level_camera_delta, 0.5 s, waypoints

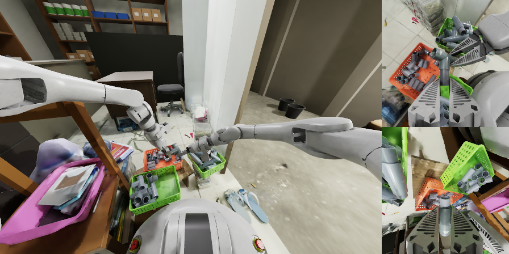R -72 562 529, -75 62 21, -50 -34 -79, 36. L -149 523 487, 19 97 17, 78 -5 -62, 28. Base. Camera 759, 0 54 84, 100 0 0

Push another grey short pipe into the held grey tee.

R500500501500500500464 L504504513498508498472 B500500500
